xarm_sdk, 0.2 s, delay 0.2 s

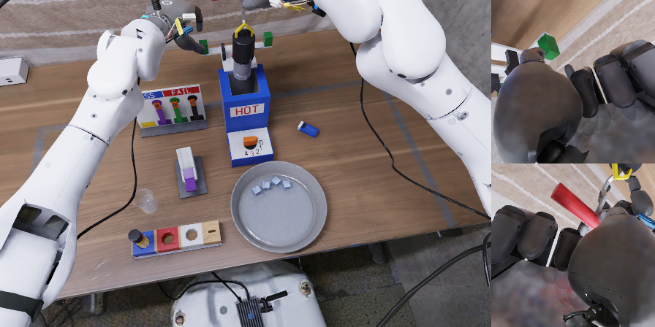R 689 -91 402, 40 33 -86, -91 4 -41, 16, tips -10 -156 231, -6 -175 231, 4 -143 136, 26 -145 127, 36 -153 115. L 796 -3 224, 25 -18 -95, 97 -2 26, 39, tips -51 146 225, -50 195 226, -16 144 127, 5 147 123, 21 152 116. Camera 171 6 763, 45 -9 -89, -20 -98 0
right.set_servo_cartesian([689.3, -91.2, 401.7, -154.3, 18.3, -83.7])
right.set_gripper_position(142)
right.move_thumb(-10.3, -155.7, 231.2)
right.move_index(-6.0, -175.0, 230.6)
right.move_middle(3.6, -143.2, 136.0)
right.move_ring(25.5, -145.2, 127.4)
right.move_little(35.8, -152.8, 114.5)
left.set_servo_cartesian([795.5, -3.1, 223.6, 164.8, 9.6, 86.2])
left.set_gripper_position(348)
left.move_thumb(-50.5, 146.4, 224.9)
left.move_index(-50.2, 195.0, 226.4)
left.move_middle(-16.3, 143.6, 126.7)
left.move_ring(5.2, 146.9, 122.9)
left.move_little(21.4, 152.0, 115.8)

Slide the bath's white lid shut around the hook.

right.set_servo_cartesian([690.9, -89.7, 392.7, -154.6, 18.3, -83.9])
right.set_gripper_position(0)
right.move_thumb(-10.5, -154.8, 231.7)
right.move_index(-6.0, -174.9, 230.6)
left.set_servo_cartesian([795.5, -5.3, 223.6, 164.9, 9.5, 86.1])
left.set_gripper_position(355)
left.move_middle(-16.3, 143.7, 126.7)
left.move_ring(5.3, 146.8, 123.0)
